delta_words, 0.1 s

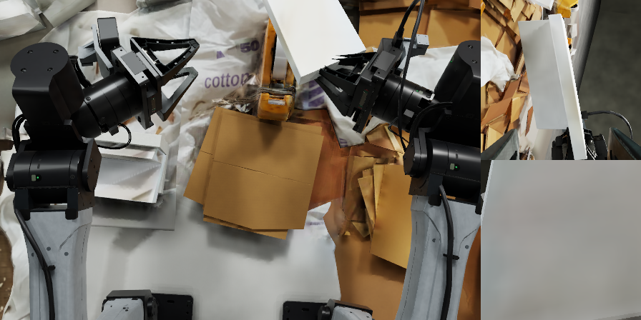R 103 568 225, -84 20 51, -3 91 -40, 12. L -70 568 231, 78 27 57, 13 -95 28, 55. Camera 983, 0 98 17, 100 0 0

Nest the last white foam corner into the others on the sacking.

R right 0 close 5 L right 1 down 3 away 3 tipnear 1 close 1
